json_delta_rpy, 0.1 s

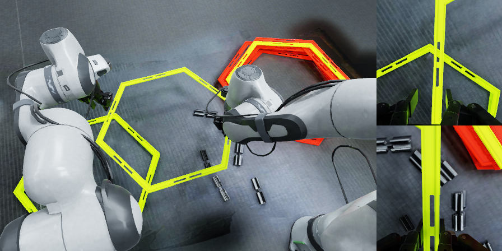R 447 -209 124, -3 2 -100, -62 -78 0, 25. L 717 193 213, 2 -4 -100, -59 -80 2, 46. Camera 123 123 1029, 42 -20 -89, -44 -90 0

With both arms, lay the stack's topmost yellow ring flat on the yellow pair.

{"right": {"position": {"x": -0.4, "y": 3.2, "z": -0.2}, "rotation": {"roll": 0.0, "pitch": -0.1, "yaw": -0.1}, "grip": 0.00}, "left": {"position": {"x": 1.8, "y": -0.8, "z": -1.4}, "rotation": {"roll": 0.0, "pitch": 0.3, "yaw": -0.2}}}
